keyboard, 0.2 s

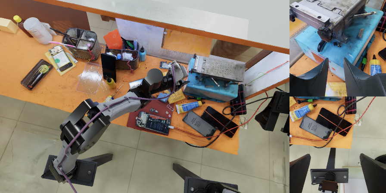R 370 447 68, 8 86 51, 99 0 -16, 87. L 183 646 276, 94 9 34, 34 1 -94, 26. Camera 774, 0 96 29, 100 0 0

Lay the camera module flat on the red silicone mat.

L> d3 f5 w1
